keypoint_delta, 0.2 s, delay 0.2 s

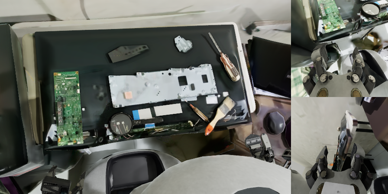R 567 865 40, -21 -1 98, 8 100 3, 77. L -80 856 -74, 16 52 84, 98 1 -19, 78. Camera 911, 18 97 19, 98 -18 0

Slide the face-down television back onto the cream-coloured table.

R500501497500498501500507500 L500500500504500499496500501
